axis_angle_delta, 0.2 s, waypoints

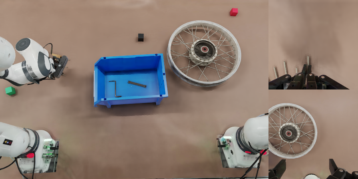R 520 -564 484, -11 -3 -99, -5 -100 3, 86. L 402 453 16, 5 -5 -100, -93 35 -7, 2. Camera -81 4 1065, 33 1 -94, -1 -100 -1

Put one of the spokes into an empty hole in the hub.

left position: -0.2 -0.4 0.2; rotation: 0.19 -0.65 -0.74 0.5; gripper: 0.0
